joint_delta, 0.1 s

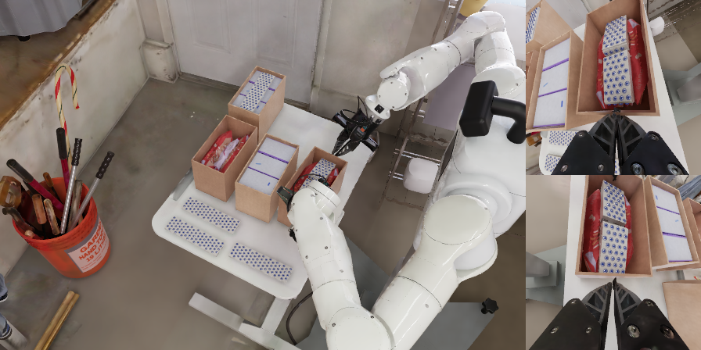R joints -30 -14 13 -138 24 47 29, 334 -99 127, 37 40 -84, 93 -9 36, 0. L joints 28 -17 -13 -128 -18 33 -42, 354 117 132, 28 -43 -86, -93 9 -36, 0. Camera 144 737 1211, 26 -51 -82, -89 -45 0

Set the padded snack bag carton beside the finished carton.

R504479504500506521499500 L497485498496498520500500
